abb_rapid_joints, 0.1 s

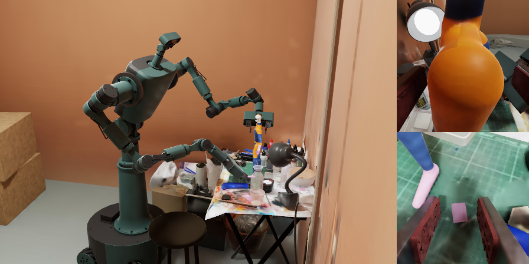R joints 160 -95 30 66 12 -50 -151, 750 -52 26, 60 41 -68, 57 -82 0, 28. L joints -153 -90 117 -80 -73 60 54, 768 64 233, 22 -94 -26, -97 -23 0, 67. Base. Camera 1143 -1615 844, -36 87 -34, 92 38 0
T_ROB_R: MoveAbsJ [160.3,-95.4,29.7,65.8,12.3,-49.8,-151.5], vmax, fine, tool0;
T_ROB_R: g_MoveTo 28.3;
T_ROB_L: MoveAbsJ [-153.1,-89.8,116.8,-80.4,-73.0,59.6,54.2], vmax, fine, tool0;
T_ROB_L: g_MoveTo 66.5;
Set_base [0.0,0.0,0.0];

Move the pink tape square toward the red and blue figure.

T_ROB_R: MoveAbsJ [160.3,-95.6,29.6,65.3,12.3,-49.5,-151.5], vmax, fine, tool0;
T_ROB_R: g_MoveTo 27.1;
T_ROB_L: MoveAbsJ [-153.2,-90.9,115.9,-80.3,-71.7,60.6,54.2], vmax, fine, tool0;
T_ROB_L: g_MoveTo 65.3;
Set_base [-0.1,0.0,0.0];
